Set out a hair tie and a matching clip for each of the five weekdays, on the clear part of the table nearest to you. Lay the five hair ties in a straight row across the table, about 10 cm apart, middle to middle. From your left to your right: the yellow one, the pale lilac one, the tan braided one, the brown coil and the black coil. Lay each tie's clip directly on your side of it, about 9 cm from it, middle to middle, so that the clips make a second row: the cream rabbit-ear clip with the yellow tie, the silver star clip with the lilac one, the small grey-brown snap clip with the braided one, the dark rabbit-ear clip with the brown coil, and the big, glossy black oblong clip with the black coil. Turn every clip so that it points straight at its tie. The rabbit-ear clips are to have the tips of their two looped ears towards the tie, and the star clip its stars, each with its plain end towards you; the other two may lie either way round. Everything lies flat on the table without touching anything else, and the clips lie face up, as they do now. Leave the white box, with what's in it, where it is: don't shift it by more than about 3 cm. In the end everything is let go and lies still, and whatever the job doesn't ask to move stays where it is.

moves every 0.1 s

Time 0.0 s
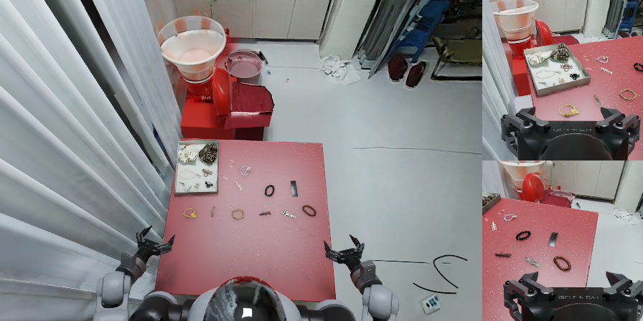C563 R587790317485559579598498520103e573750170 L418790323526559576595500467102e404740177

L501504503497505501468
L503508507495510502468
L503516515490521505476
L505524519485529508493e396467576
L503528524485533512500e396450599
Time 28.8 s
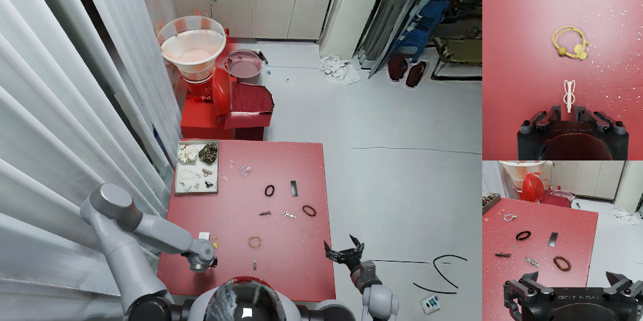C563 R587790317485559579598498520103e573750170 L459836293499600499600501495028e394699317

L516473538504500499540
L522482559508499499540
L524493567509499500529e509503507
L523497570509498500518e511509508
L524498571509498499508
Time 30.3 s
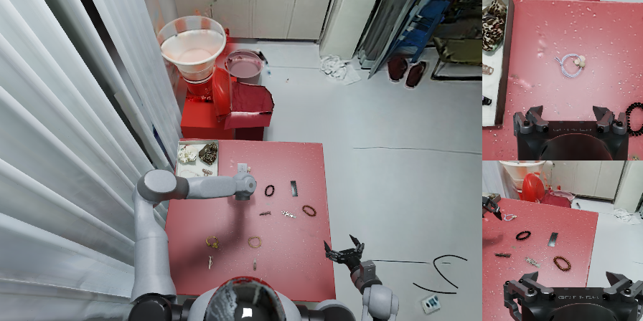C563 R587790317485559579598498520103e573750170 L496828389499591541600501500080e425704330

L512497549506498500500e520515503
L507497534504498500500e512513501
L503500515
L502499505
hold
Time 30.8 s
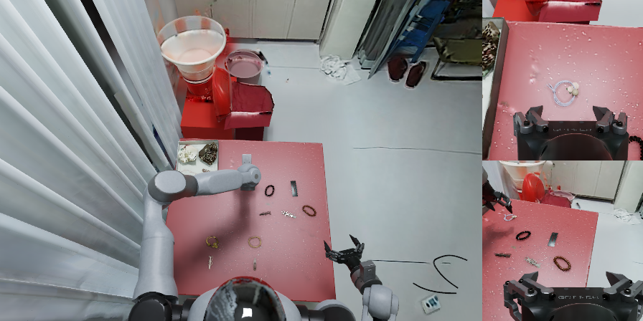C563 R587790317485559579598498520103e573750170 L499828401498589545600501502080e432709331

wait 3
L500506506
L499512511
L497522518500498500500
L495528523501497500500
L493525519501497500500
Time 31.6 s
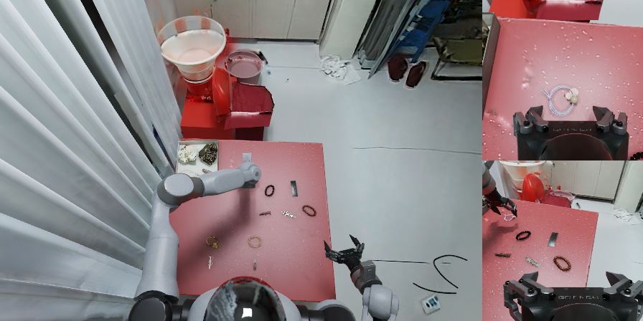C563 R587790317485559579598498520103e573750170 L500837407499589545600499503080e437715330

L493518513
L497509508
L499505503
L499502501500499501460
L499502500500500501460
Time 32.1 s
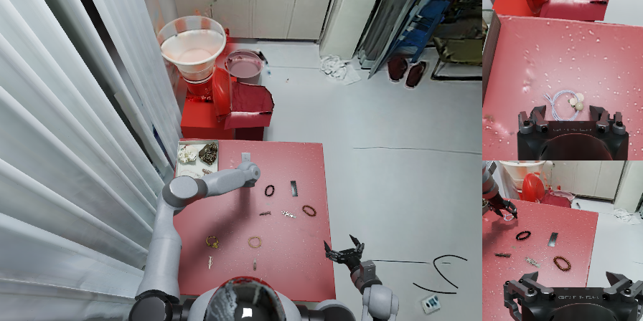C563 R587790317485559579598498520103e573750170 L499840410498589545600500505061e439719330

L500501500500500500460
L499501500500500500460
L499492499500500500460
L499483499500500500460
L499477501500500500460
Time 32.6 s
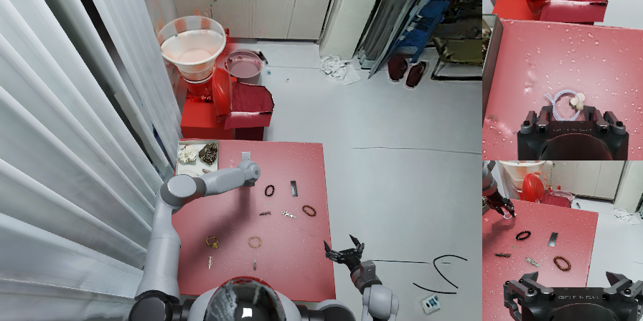C563 R587790317485559579598498520103e573750170 L499836410498589545600500505049e438717330

L500476500
L500486499
L501496499
L500501498
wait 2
L498501488499502500490
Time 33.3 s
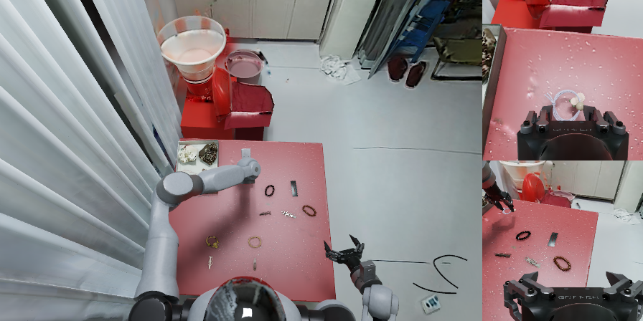C563 R587790317485559579598498520103e573750170 L499832409498589545600500504049e435713331

L497501478499504500490
L494500457500508500490
L494500439500511500490
L495503423498514500490
L497502419498515500490
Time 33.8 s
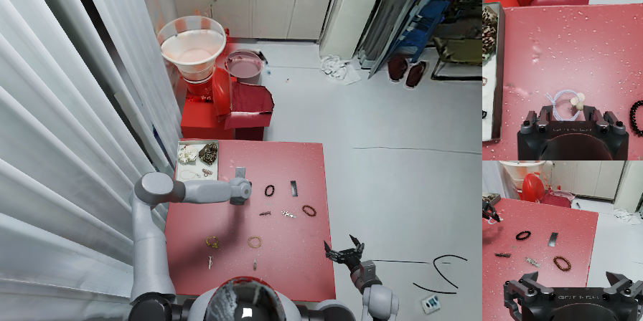C563 R587790317485559579598498520103e573750170 L494831385505589546599500488049e421707329

L495501419499515500490e479476495
L494501419499515500490e486476496
L493501419499515501490
L491501420498514500490
L492501420498514500490
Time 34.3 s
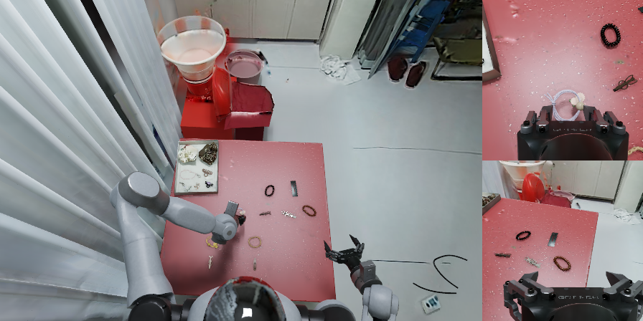C563 R587790317485559579598498520103e573750170 L490832347517589543593500463049e412699327

L491501421499514500490
L493508427498513500490e507502503
L491515433498511501490e514509506
L495520462499506501490
L497523484
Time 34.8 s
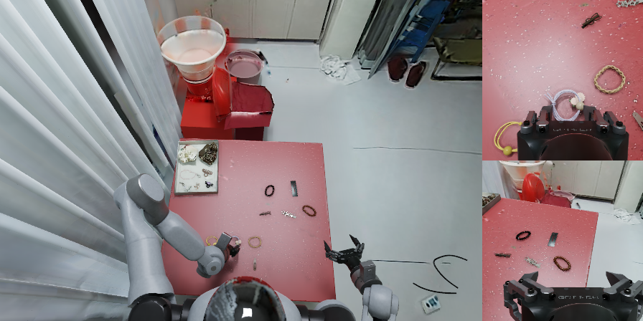C563 R587790317485559579598498520103e573750170 L486838318523589538585500448049e415703328

L499513503500500500524
L499506503500500500524e516495505
L499502501500500500520e515493505
L499500502501501501507
L498500502
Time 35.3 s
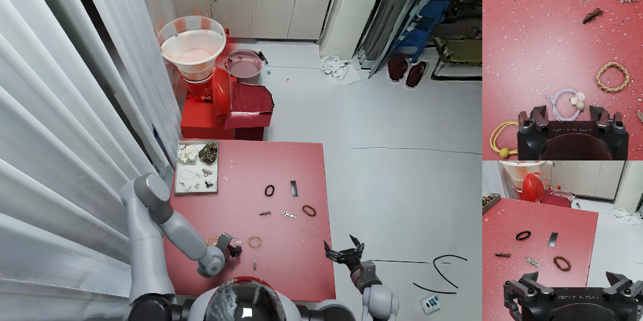C563 R587790317485559579598498520103e573750170 L486840319523590538585500448071e419703329

hold
hold
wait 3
R498505506496497499460 L500492501
R496511511493494498460 L500483501
R493520525486486494468 L483473500
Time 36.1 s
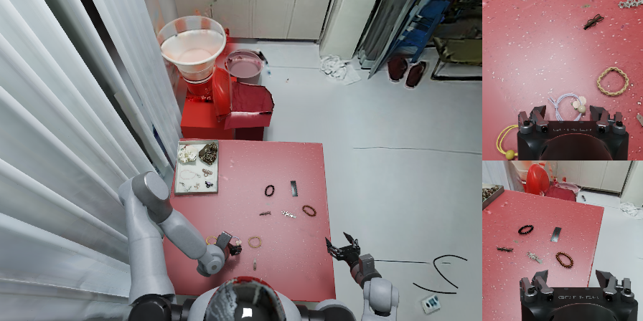C563 R586793320481565574597499526069e585747178 L484835320523589539585501448071e416698327

R490531534479481492487e663414590 L467466500
R488542539473475486500e663377648 L447474501
R489552541469472482500e618334714 L439483500
R492556547467471476500e546314762 L431489502
R505559552466470469500e475333772 L433488503e447467450
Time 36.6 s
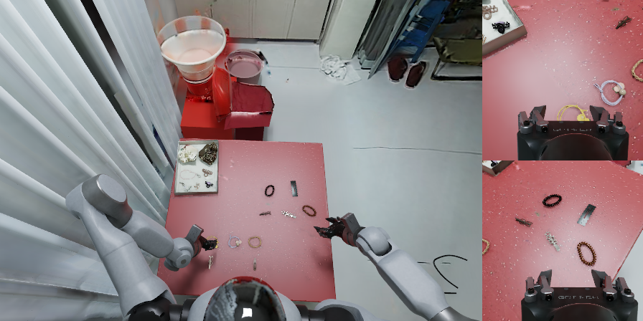C563 R578808334470587540583503556062e634706232 L456825323524589539585501447071e394678313

R506561561468469465500e420375761 L433488504e450468445
R494559570470467464500e377424740 L433488505
R481548566478471471500e372462687 L432488508
R473537556485477479500e384489632 L431488509
R479521533493486488500e424499569 L433489508e488477463
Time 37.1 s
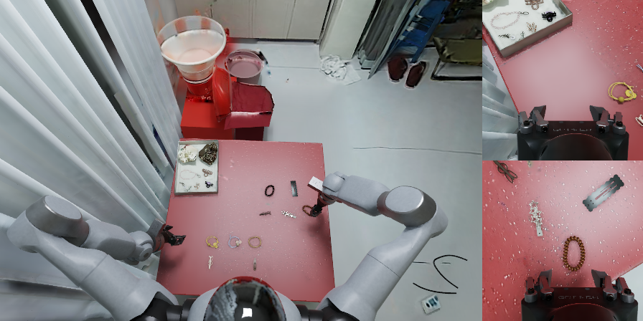C563 R576826354498600501558501582062e606677304 L423818327524589538585500447071e380662292

R498508511499496496500 L436489508e490483468
R507502499 L454493506
Re485492506 L469495506
Re485492507 L488498502
R504499502 L495500501
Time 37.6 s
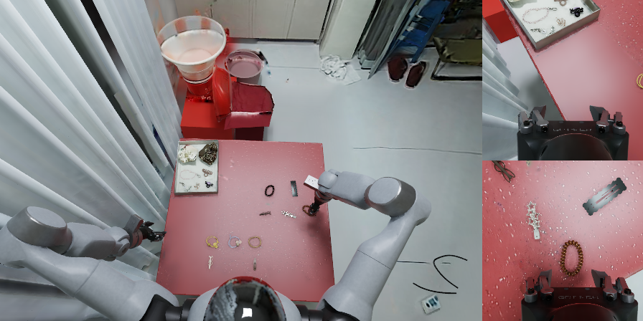C563 R577827355499600500557500582062e597676310 L406815329523589539585501448071e377657284

R502500501
hold
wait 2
R499505502
R498511503500499499500
R496522503500498499500e484514513
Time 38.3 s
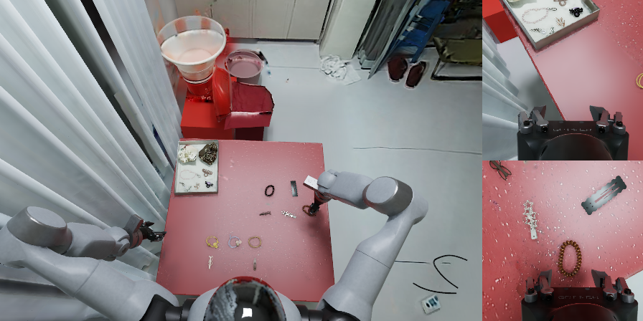C563 R576830356500600500556500583062e596678311 L406815329523589538585501448071e377657284

R494529504500497500500e482520516
R498525502
R500518501
R500509502500500500460
R499504501500500500460
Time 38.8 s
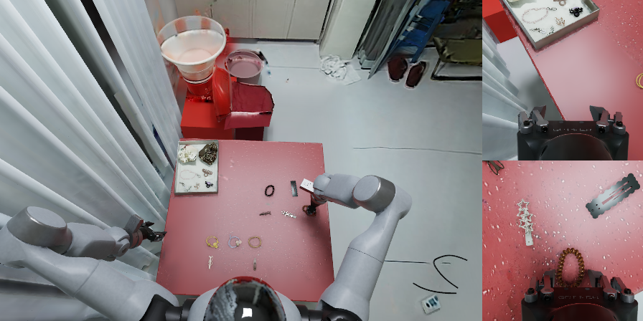C563 R576839357500600500554500584045e591684315 L406815329523589538585501448071e377657284

R499502501500500500460e491498504
R499501500500500500462e490498504
R500493499500499500462
R500484499500500500462
R500478500
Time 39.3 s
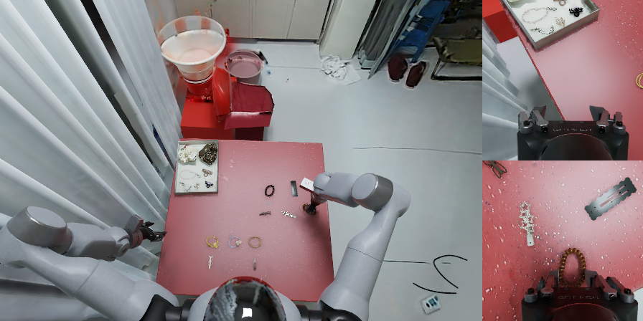C563 R575836357500600501554499584039e589681316 L406815329523589538585501448071e377657284

R500478500
R501488498
R500496499
R501500497e496499501
R501500498
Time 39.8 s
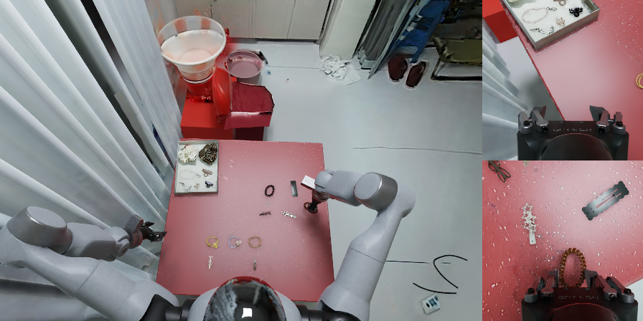C563 R575831357500600501554499584039e589677314 L406815329523589538585501448071e377657284

hold
hold
hold
R492500493500498500490
R486500487500497500490
R471500470499494501490
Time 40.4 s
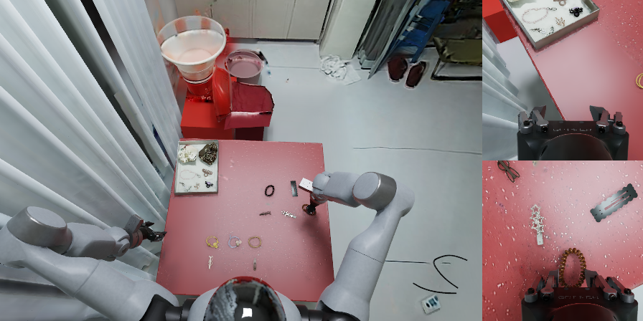C563 R572831354501600501552499586039e588675315 L406815329523589538585501448071e377657284

R460499459499491501490
R450500448498489501490
R448500445499489500490
R448500444499489500490
R449499443498489500490
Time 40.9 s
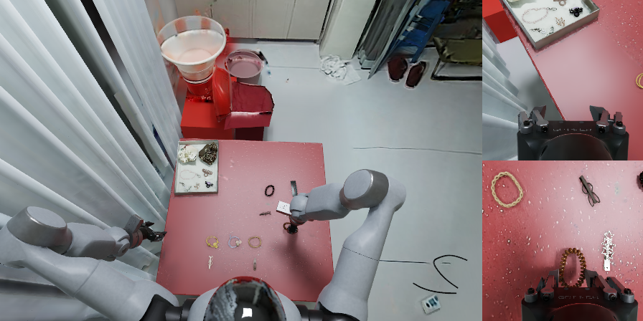C563 R547831331501600501536498593039e581673316 L406815329523589538585501448071e377657284

R455507450498490500490
R460515455498491501490e487525512
R478520472499495501490e497528509
R492521487
R500514499500500500515
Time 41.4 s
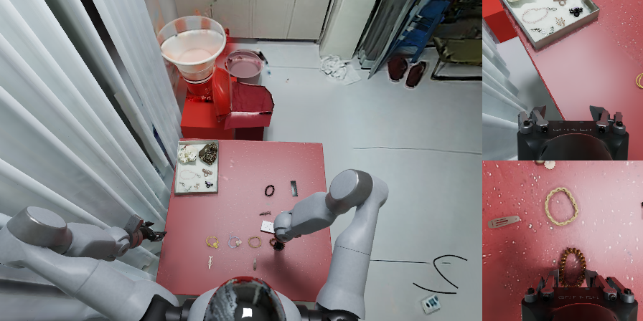C563 R534838317500600500527500596040e576681321 L406815329523589538585501448071e377657284

R501506501500500499515
R500502501500500500512
hold
hold
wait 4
R500492500
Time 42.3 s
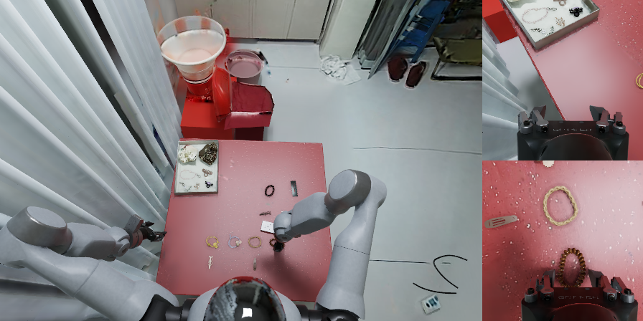C563 R534839317500600500527500596052e575682321 L406815329523589538585501448071e377657284

R500484500
R494474516500494499482
R488469531500489500482
R482477554502483500487e484482498
R480489563502480500500
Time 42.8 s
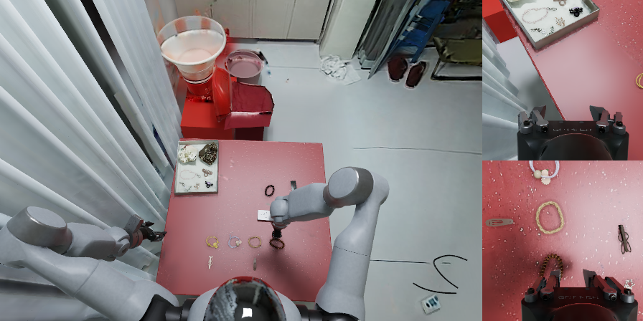C563 R530829330500600498507502600035e572673320 L406815329523589538585501448071e377657284

R478494564502482500500
R480495561502483500500
R486497544502487500500e498515505
R492498529501492499500e511517504
R494500511
